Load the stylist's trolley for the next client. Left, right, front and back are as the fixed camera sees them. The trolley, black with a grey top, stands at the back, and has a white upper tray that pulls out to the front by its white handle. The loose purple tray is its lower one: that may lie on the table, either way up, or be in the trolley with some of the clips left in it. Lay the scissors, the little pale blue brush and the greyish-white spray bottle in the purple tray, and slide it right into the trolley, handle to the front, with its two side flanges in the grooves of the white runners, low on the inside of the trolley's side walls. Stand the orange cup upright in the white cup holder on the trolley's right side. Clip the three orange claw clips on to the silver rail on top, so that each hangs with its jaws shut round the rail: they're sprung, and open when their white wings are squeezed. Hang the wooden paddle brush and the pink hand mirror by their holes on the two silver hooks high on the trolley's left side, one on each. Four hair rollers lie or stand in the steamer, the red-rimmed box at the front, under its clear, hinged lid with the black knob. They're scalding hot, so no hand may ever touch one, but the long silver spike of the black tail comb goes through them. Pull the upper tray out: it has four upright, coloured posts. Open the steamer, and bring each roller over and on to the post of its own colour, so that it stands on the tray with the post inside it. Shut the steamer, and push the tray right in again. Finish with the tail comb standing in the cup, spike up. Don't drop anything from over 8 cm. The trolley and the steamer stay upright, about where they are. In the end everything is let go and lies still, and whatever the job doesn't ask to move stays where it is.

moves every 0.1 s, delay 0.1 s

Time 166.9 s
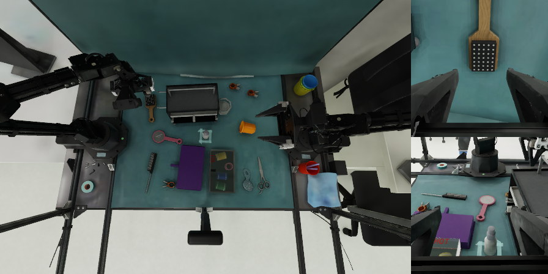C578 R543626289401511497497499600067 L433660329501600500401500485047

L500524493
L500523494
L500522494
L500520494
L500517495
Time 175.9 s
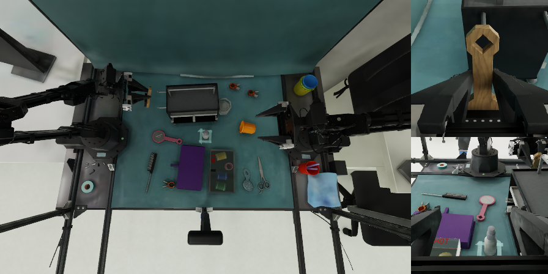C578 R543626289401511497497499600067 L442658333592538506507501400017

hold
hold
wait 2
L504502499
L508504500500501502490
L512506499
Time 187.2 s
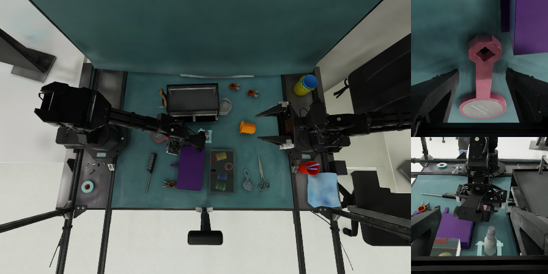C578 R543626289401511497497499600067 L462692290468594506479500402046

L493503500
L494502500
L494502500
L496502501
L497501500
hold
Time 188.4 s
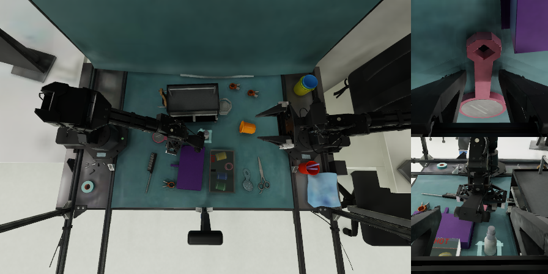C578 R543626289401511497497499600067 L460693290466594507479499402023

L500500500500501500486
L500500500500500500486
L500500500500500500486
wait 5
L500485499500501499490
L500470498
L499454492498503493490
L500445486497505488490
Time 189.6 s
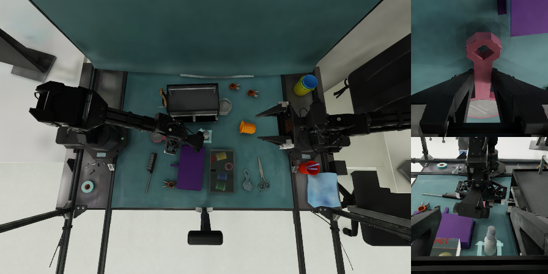C578 R543626289401511497497499600067 L459688289466594507478499402016

L497445483494506483490
L493448483492507482490
L492455489489505481490
L492460493488504481490
L492467500487501481490
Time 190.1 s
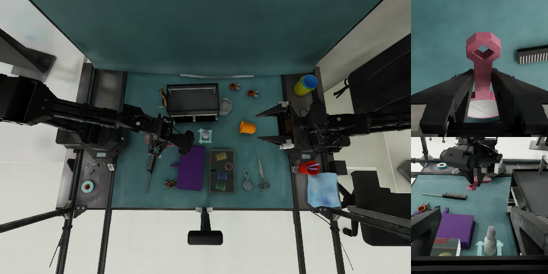C578 R543626289401511497497499600067 L456666283489599499467495406016

L492472507486498481490
L493477512487496481490
L494480514488495481490
L494483514489494480490
L494484514490494480490
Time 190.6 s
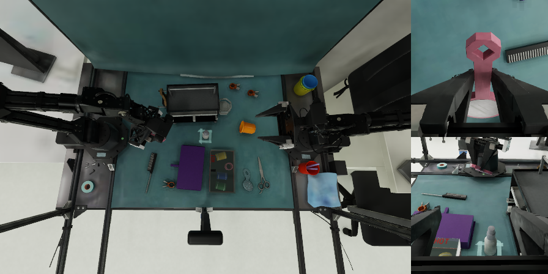C578 R543626289401511497497499600067 L451656286517597480464488407016

L496486515493493479490
L496488516494492479490
L496491518496490479490
L496494521497489479490
L497498524499487480490
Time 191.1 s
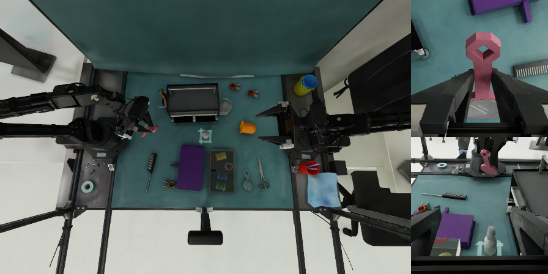C578 R543626289401511497497499600067 L447651293548584476468491406016

L497501527500485482490
L496506532501483485490
L497509533501483487490
L498508526500486491490
L499508522498488495490
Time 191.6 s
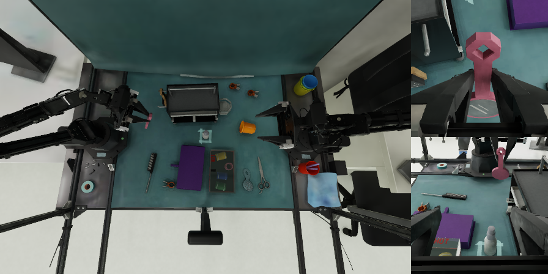C578 R543626289401511497497499600067 L444653304570571491486501401016

L500508519498490497490
L500508519498491498490
L500508516498492499490
L500507514497493499490
L500506512498494499490
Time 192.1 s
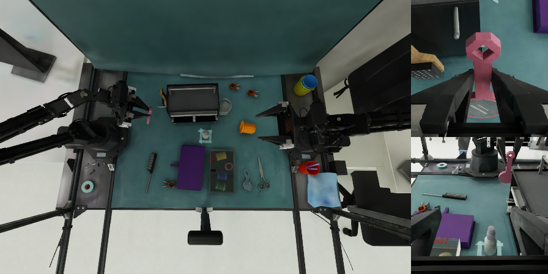C578 R543626289401511497497499600067 L443657311574568499497502400016

L500505512498494500490
L501505511498495500490
L501505511498495499490
L500504510498495499490
L501502508497496500490
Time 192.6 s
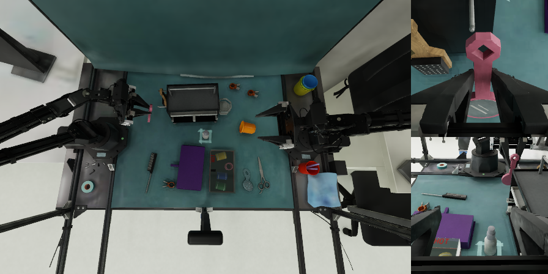C578 R543626289401511497497499600067 L443659314574567502502501400015

L501501505498497500490
L501500504
L501500504
L501500504
L501500504
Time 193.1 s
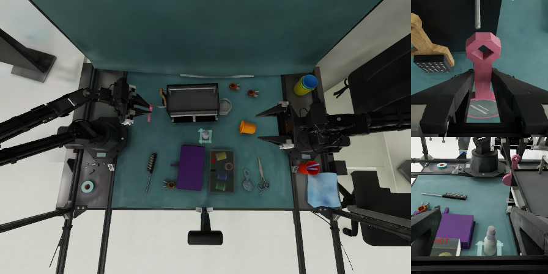C578 R543626289401511497497499600067 L443659315574567503504501400015

L501499503
L501498502
L501498502
L501498501
L501498502
L501498501
hold
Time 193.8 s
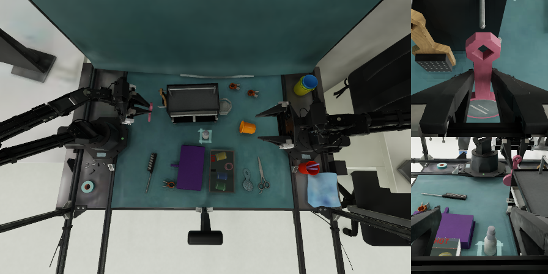C578 R543626289401511497497499600067 L443659316574567503505499400016

hold
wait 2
L505502499
L509504500500501499490
L512505498
L513505497
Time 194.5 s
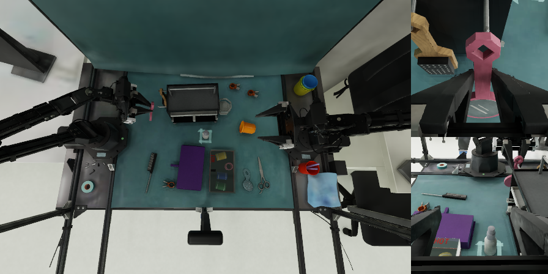C578 R543626289401511497497499600067 L445660316574567504506499400016

L513506498500501498490
L513507498500502497490
L513506498500501493490
L512507497500500490490
L511506497498499488490
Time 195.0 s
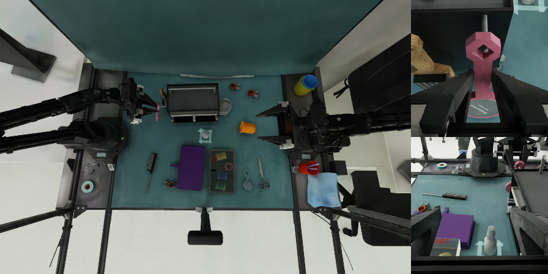C578 R543626289401511497497499600067 L450662317578562503503501400016

L509505497497498489490
L507505496497499490490
L506505497497499491490
L505505496497499490490
L506504496498499490490
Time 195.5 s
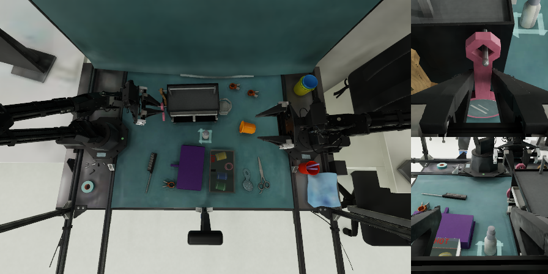C578 R543626289401511497497499600067 L455663317588548504503502400016

L503503496498499493490
L500503495497500497490
L498503494
L497503494
L497503495
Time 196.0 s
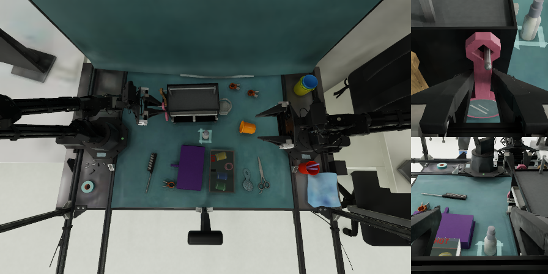C578 R543626289401511497497499600067 L457663318591542504505500400016

L497503495
L497502496
L498501497
L500500498
hold
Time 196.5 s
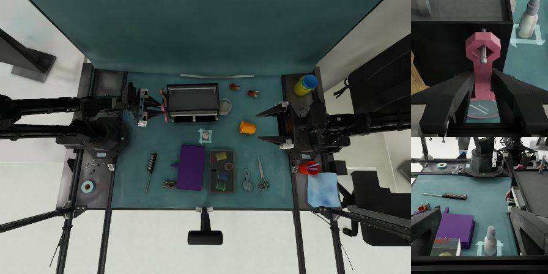C578 R543627289401511497497499600067 L456664317591542503504499400016

hold
L500499499501500500530
L500500500500500500530
L500500499500500500522
hold
hold
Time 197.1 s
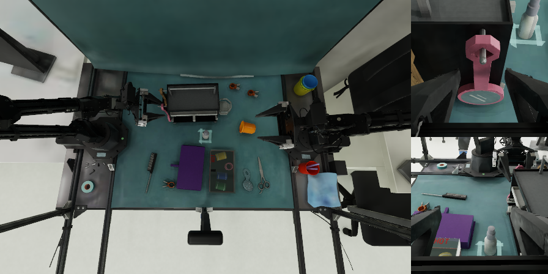C578 R543627289401511497497499600067 L456664317591541504505499400044

hold
hold
L487494499
L473487499
L475489503
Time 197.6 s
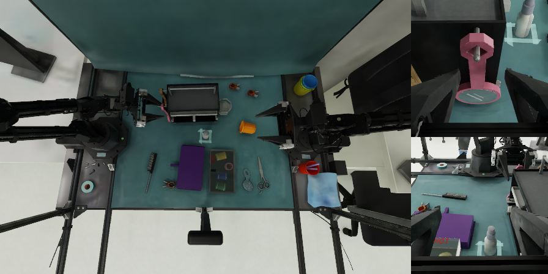C578 R543627289401511497497499600067 L454663315591541502503499400044

L487479508506499498500
L499467510509500496500
L517454512511499493500
L532448514511497491500
L543448504507498491500
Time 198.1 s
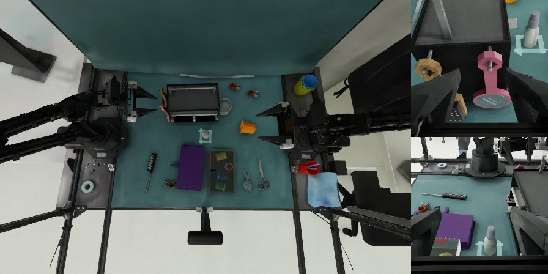C578 R543627289401511497497499600067 L452650319593536508505509401044

L547450497503499491500
L543459490499499494500
L538469487496499496500
L531477487496499497500
L529484482494499499500
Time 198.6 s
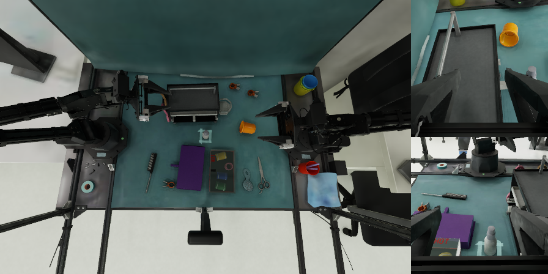C578 R543627289401511497497499600067 L469634314596528509506511401044

L528488477493499502500
L526490475494500503500
L522495471494501504500
L520501468493501505500
L519503464493501506500
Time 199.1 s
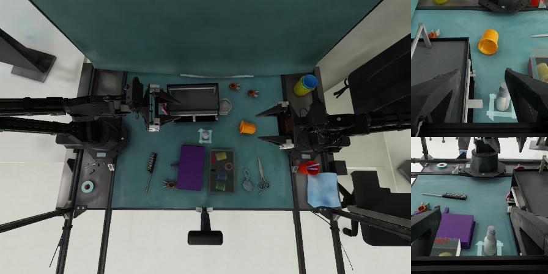C578 R543627289401511497497499600067 L479633303594533505505501400044

L514500476495501504500
L509503476496501505500
L507507473496501507500
L507510464496502509500
L506506473497502506500
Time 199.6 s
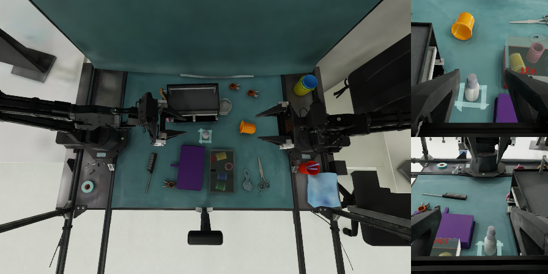C578 R543627289401511497497499600067 L483638289590544500503493400044

L503506475498502506500
L501509474498501508500
L499513465498503510500
L500507473498503506500
L497508475499502506500
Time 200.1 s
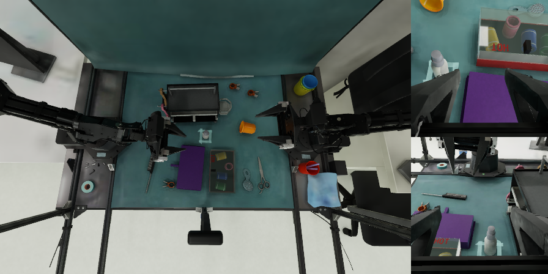C578 R543627289401511497497499600067 L482646276582557494501489401044

L495511475499502508500
L492514467500503510500
L496508475500502507500
L493509477500502507500
L490512476500502508500
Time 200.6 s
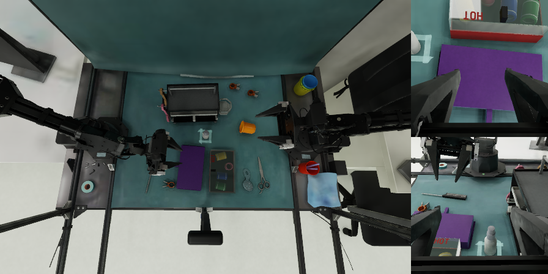C578 R543627289401511497497499600067 L477653265573568491499488401044

L486514471501503509500
L491508477501503506500
L489508479501503507500
L486512479502502508500
L481516474503503510500
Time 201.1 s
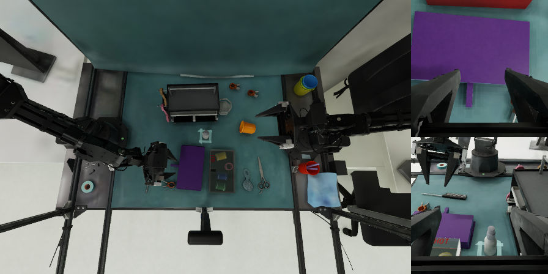C578 R543627289401511497497499600067 L470661255562578490497489401044

L487509479502503507500
L485509482502503507500
L482511482503503508500
L478513479504504509500
L484508482503504506500
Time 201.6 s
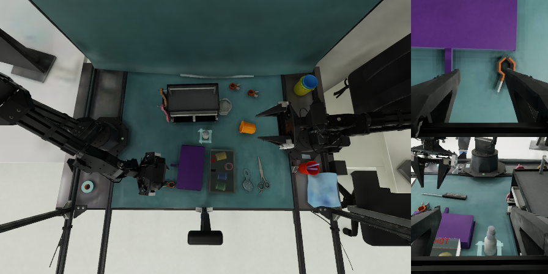C578 R543627289401511497497499600067 L461669247548587491494493400044

L487506486503503505500
L489505489503502504500
L489504490503502504500
L491503490502502503500
L494501492502501502500
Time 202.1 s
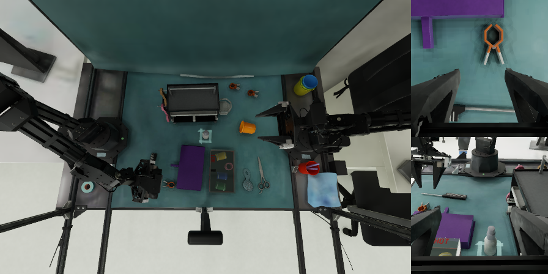C578 R543627289401511497497499600067 L452674242538592493489497401044

L496500494501501502500
L498499494
L498500494501501501500
L498499494
L498499493501501501500
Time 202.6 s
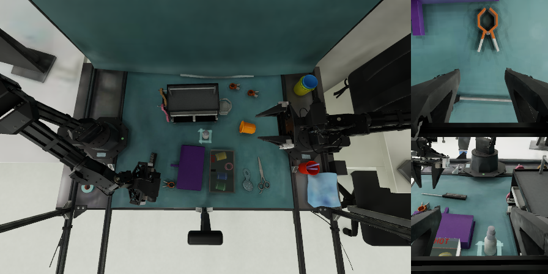C578 R543627289401511497497499600067 L449676240534594495488499401044

L500498495
L502497496
L504496497
L505495497
L505495497
L504496497
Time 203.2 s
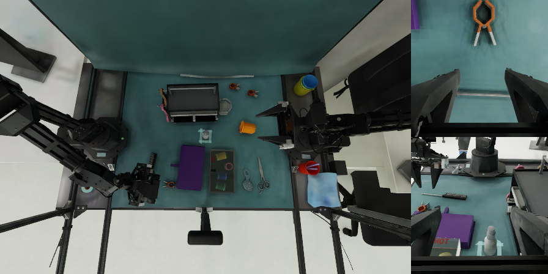C578 R543626289401511497497499600067 L447677239532595496488500401044

L504496498
L502497498
hold
hold
hold
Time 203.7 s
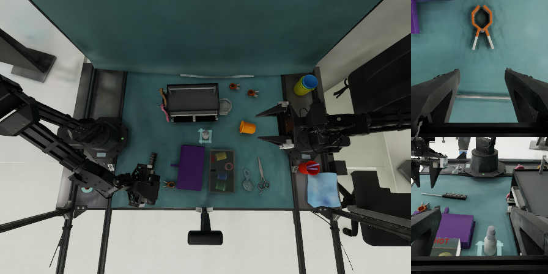C578 R543626289401511497497499600067 L448676238533594495487500401044

hold
L506513499500498500500
L511523497500497499500
L512523497500497499500
L511520499
L509518501
L509516502
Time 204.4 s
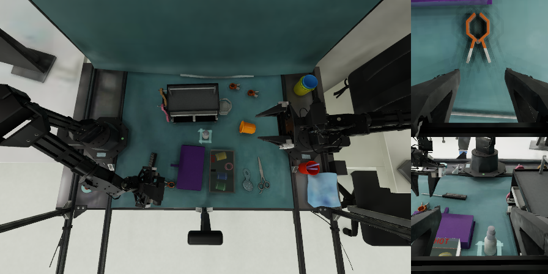C578 R543626289401511497497499600067 L451684237534594497490500401044

L507511502
L506508502
L505508502
L505508503
L505508503
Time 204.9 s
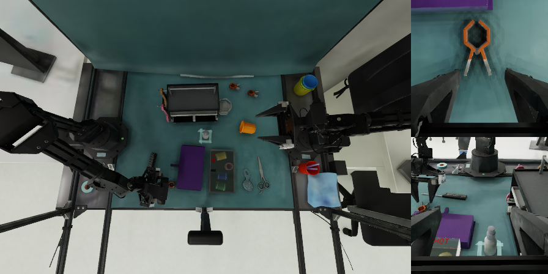C578 R543626289401511497497499600067 L453689236534594497490500401044

L505507503
L505507503
L504505503
L504502503
L503500503
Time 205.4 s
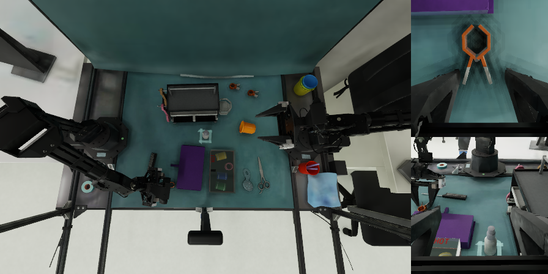C578 R543626289401511497497499600067 L454692236534594497489500401044

L503500503
L502500503
L502500503
L502500503
hold
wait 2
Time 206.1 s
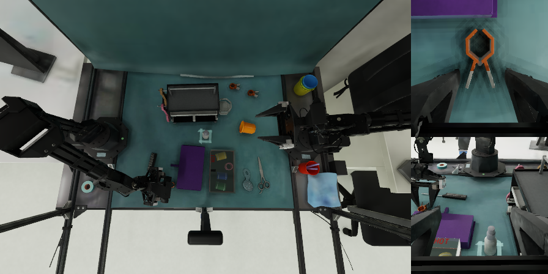C578 R543626289401511497497499600067 L455692237534594497491500400044

hold
L499500501500499500460
L499500501500499500460
L499500501500500500471
L499500500500500500489
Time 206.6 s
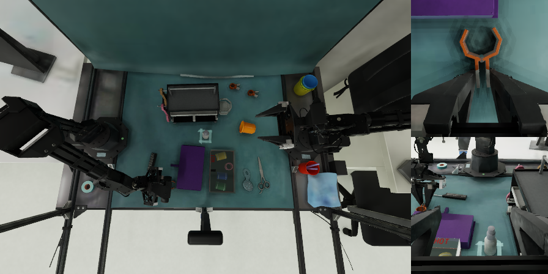C578 R543626289401511497497499600067 L455692237534594497491500400012

L499500500500500500489
L499500500500500500489
L499484502499499500490
L500467503498498499490
L503464510494491496490
L506471515491485494490
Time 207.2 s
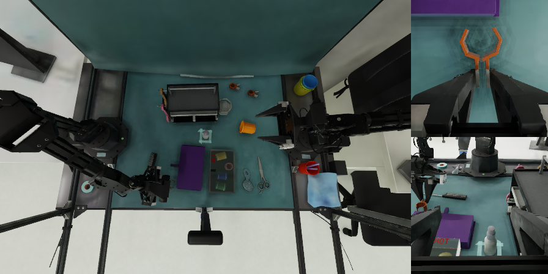C578 R543626289401511497497499600067 L455686238535594496494498400012

L506480520489482493490
L506483520488482493490
L506485520487483493490
L506486520487483493490
L506487520487483493490
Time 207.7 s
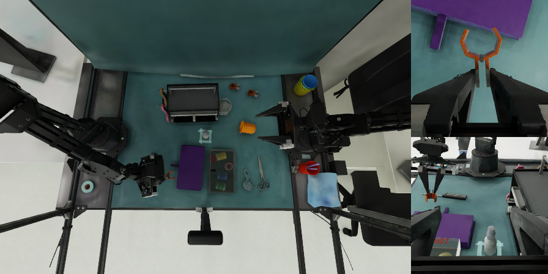C578 R543626289401511497497499600067 L457678246546588491520480404012

L505488519487484493490
L506487519487484493490
L506487520487484494490
L506487519486485494490
L506488519486485494490
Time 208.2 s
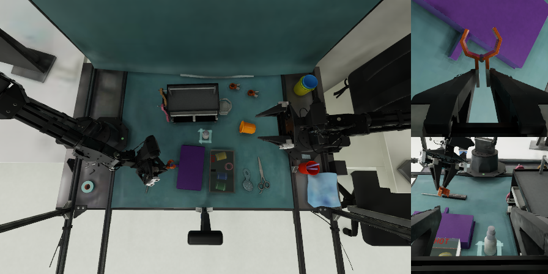C578 R543626289401511497497499600067 L459672255558581487542457420012

L505488519486484494490
L505488519486485495490
L505489520486485495490
L506489520486485495490
L505489519486485495490
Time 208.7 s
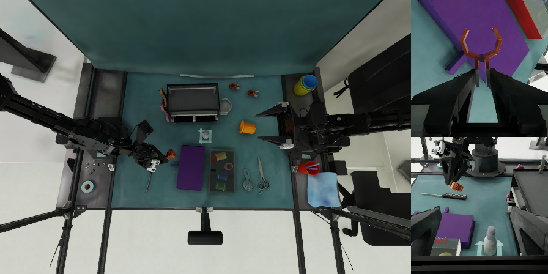C578 R543626289401511497497499600067 L461666264568571485555436446012

L506489519486486495490
L505490520486486495490
L506489520485486496490
L506489520485486496490
L506489520484486496490
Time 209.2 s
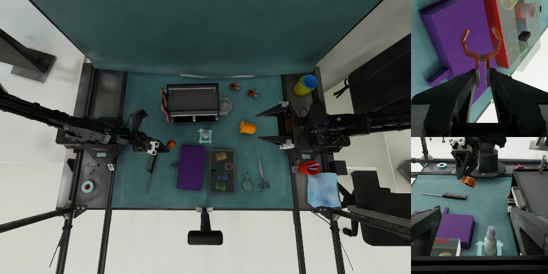C578 R543626289401511497497499600067 L463660273578562487558422477012

L506489521484485496490
L505489521483485496490
L506488521483486496490
L506488521483486496490
L506488522483487496490
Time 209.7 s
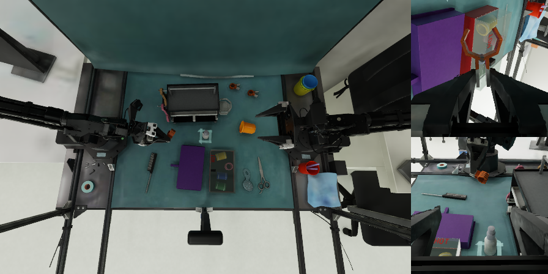C578 R543626289401511497497499600067 L465654282585552491553416513012

L506488522484488497490
L506488522485489497490
L507488522485489497490
L508485523485489496490
L509483524484489496490
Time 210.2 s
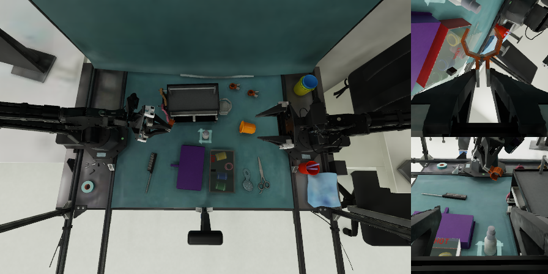C578 R543626289401511497497499600067 L466649292589545496541422547012

L510481525483489495490
L510480525483489495490
L510481526482489496490
L511482527482489496490
L511482528482490497490
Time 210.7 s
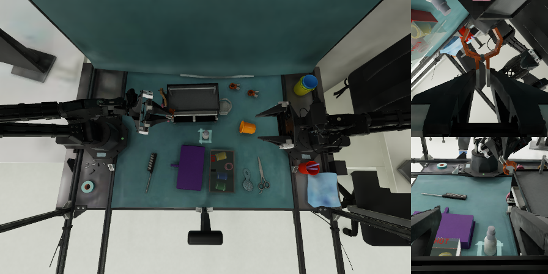C578 R543626289401511497497499600067 L468642303592538501525438574012

L510482528481490497490
L510481529481491497490
L511481530480491497490
L511480530480491498490
L510480531480491498490
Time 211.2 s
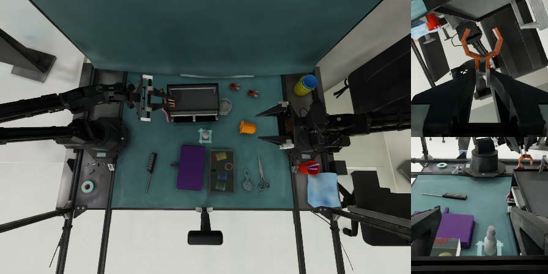C578 R543626289401511497497499600067 L471634314594535504509464593012

L510481531480492499490
L509482531481493499490
L508486522487496499490
L507496518489497499490
L507503517489497499490
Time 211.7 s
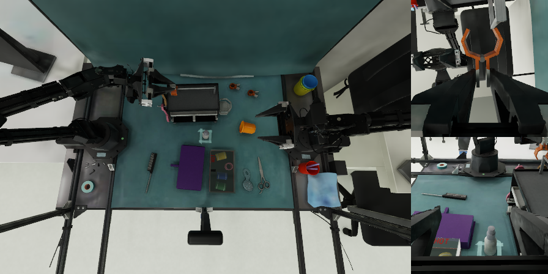C578 R543626289401511497497499600067 L473628325594535504499490600012

L507504517490496499490
L506505513494497499490
L505506507496498499490
L504505504
L503508504
